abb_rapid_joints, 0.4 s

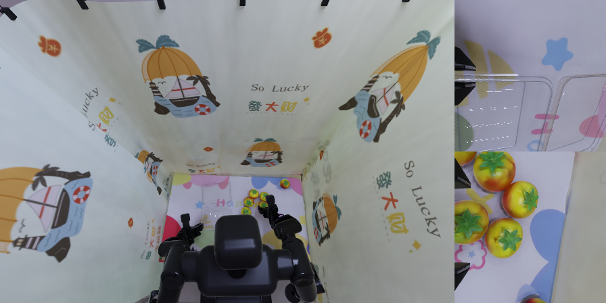R joints 31 -18 3 -133 -28 65 -17, 307 -220 108, 55 7 -83, 13 -99 0, 81. L joints 47 17 10 -124 42 53 -1, 200 218 52, 43 -36 -82, 2 -91 41, 12. Camera 55 16 1454, 44 1 -90, -3 -100 -2
T_ROB_R: MoveAbsJ [31.0,-18.4,3.4,-133.2,-28.1,65.1,-16.6], vmax, fine, tool0;
T_ROB_R: g_MoveTo 80.6;
T_ROB_L: MoveAbsJ [46.7,17.2,9.6,-124.1,42.3,53.5,-1.4], vmax, fine, tool0;
T_ROB_L: g_MoveTo 11.9;

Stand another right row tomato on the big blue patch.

T_ROB_R: MoveAbsJ [30.4,-18.5,5.4,-129.7,-26.6,61.7,-16.1], vmax, fine, tool0;
T_ROB_R: g_MoveTo 80.1;
T_ROB_L: g_MoveTo 2.9;
